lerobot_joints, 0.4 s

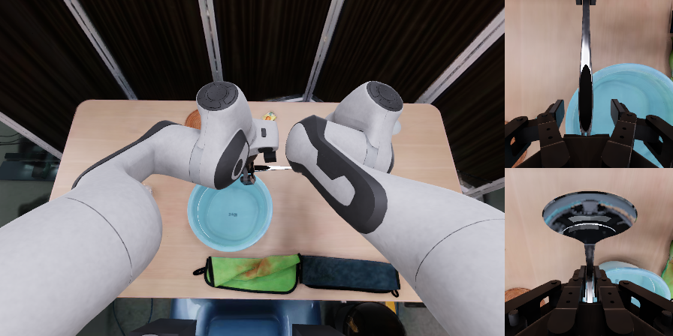R joints -17 3 23 -131 20 133 35, 514 -146 208, -1 27 -96, -100 -5 -1, 9. L joints -22 8 -3 -125 -11 137 24, 506 -12 205, 0 -16 -99, -100 -6 1, 55. Camera 230 -25 906, 36 1 -93, 3 -100 0
{"right_j1.pos": -16.6, "right_j2.pos": 3.1, "right_j3.pos": 23.3, "right_j4.pos": -131.2, "right_j5.pos": 20.2, "right_j6.pos": 133.5, "right_j7.pos": 34.7, "right_grip.pos": 11, "left_j1.pos": -21.8, "left_j2.pos": 8.3, "left_j3.pos": -3.4, "left_j4.pos": -124.7, "left_j5.pos": -11.2, "left_j6.pos": 136.5, "left_j7.pos": 24.1, "left_grip.pos": 65}

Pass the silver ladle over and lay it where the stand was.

{"right_j1.pos": -16.5, "right_j2.pos": 3.7, "right_j3.pos": 23.3, "right_j4.pos": -131.0, "right_j5.pos": 20.0, "right_j6.pos": 133.4, "right_j7.pos": 34.8, "right_grip.pos": 0, "left_j1.pos": -21.8, "left_j2.pos": 8.1, "left_j3.pos": -3.5, "left_j4.pos": -124.4, "left_j5.pos": -10.8, "left_j6.pos": 136.3, "left_j7.pos": 23.9, "left_grip.pos": 65}
